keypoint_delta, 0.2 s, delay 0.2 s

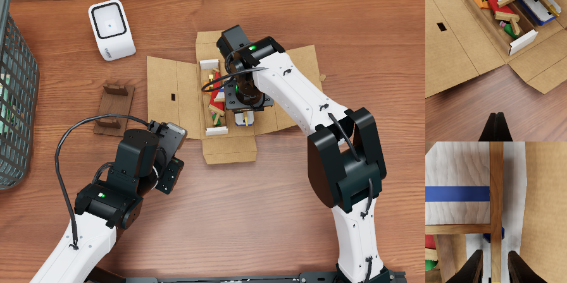R 74 852 381, -1 100 8, 100 0 8, 19. L -88 780 240, 32 74 59, 88 0 -48, 0. Camera 901, 0 95 32, 100 0 0

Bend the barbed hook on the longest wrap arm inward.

R502475500497499498506499499 L500500500
